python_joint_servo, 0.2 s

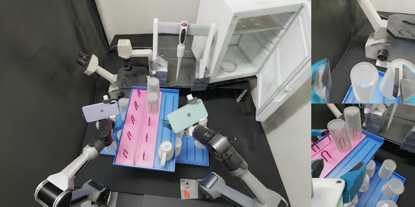R joints 45 50 -66 -14 58 154, 265 -110 289, 73 32 -60, 41 -91 1, 94. L joints -24 71 -47 80 40 39, 431 248 174, 88 21 -42, 23 -97 0, 90. Camera -124 -20 993, 56 -1 -83, -4 -100 -1
right.servo_j([0.779, 0.880, -1.156, -0.241, 1.014, 2.695])
right.gripper.move(0.094)
left.servo_j([-0.415, 1.242, -0.816, 1.394, 0.706, 0.686])
left.gripper.move(0.090)

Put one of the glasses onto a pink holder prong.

right.servo_j([0.819, 0.583, -0.912, -0.315, 1.076, 2.740])
left.gripper.move(0.091)
